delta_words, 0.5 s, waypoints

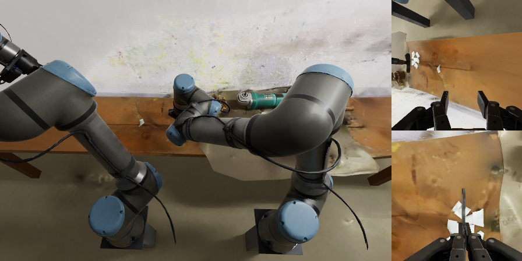R -78 890 608, -8 98 17, 99 9 -6, 4. L -579 688 641, 50 86 -8, -87 50 -3, 51. Camera 953, -1 85 53, 100 1 0

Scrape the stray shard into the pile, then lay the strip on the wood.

R left 140 up 2 away 35 tipnear 1 cw 4 tipright 6 close 4 L right 0 close 1
